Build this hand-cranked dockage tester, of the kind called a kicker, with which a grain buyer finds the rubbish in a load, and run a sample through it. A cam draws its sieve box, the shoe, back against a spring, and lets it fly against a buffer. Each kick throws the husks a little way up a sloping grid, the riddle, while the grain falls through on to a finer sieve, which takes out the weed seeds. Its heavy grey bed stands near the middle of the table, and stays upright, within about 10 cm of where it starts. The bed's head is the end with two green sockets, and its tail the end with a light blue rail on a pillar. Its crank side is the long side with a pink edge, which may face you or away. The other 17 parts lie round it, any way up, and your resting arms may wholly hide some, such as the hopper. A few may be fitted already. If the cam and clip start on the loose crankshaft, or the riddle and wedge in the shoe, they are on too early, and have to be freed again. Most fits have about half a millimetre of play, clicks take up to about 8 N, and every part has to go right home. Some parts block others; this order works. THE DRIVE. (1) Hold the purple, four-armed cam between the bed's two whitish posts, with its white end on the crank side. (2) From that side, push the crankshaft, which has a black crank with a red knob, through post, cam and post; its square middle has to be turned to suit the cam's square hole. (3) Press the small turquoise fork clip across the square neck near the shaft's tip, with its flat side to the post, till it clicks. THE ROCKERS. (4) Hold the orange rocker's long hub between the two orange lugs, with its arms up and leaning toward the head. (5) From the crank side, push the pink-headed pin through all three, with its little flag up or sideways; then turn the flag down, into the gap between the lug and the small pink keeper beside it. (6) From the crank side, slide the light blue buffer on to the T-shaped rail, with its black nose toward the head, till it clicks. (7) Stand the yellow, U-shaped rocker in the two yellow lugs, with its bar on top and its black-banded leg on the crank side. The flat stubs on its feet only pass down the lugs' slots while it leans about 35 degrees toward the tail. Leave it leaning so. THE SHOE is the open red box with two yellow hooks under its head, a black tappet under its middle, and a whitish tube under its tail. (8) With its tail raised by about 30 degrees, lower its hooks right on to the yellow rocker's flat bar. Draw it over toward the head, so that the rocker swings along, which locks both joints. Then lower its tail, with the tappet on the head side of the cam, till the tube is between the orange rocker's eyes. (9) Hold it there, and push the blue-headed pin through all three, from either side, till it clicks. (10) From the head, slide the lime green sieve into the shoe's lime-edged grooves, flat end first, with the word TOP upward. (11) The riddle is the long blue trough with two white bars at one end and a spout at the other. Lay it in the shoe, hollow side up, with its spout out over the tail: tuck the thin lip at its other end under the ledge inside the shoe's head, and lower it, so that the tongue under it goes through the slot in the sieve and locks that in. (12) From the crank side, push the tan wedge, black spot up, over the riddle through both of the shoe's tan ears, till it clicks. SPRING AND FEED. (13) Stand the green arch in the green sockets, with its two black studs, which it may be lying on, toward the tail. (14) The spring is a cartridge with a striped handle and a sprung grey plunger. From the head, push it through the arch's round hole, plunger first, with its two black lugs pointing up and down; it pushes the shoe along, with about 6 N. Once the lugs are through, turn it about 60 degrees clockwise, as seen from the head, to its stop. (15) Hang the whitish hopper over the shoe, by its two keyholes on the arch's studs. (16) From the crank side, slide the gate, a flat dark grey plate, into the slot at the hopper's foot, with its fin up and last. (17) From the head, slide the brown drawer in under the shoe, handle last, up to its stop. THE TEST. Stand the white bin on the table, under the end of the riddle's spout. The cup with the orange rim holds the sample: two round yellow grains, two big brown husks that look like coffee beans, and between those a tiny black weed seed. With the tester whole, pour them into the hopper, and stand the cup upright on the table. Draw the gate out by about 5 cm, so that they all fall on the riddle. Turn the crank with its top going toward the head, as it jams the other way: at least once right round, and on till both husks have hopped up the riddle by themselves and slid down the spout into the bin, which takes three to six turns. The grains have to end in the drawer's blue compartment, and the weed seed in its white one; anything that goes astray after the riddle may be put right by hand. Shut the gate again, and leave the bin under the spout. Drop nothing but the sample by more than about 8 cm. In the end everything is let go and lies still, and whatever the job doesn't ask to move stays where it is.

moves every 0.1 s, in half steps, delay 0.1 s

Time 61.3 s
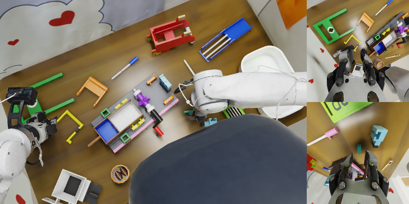C577 R535744301500600500516500401035e614663297 L425708287512588547599487499019e398636183

hold
hold
hold
hold
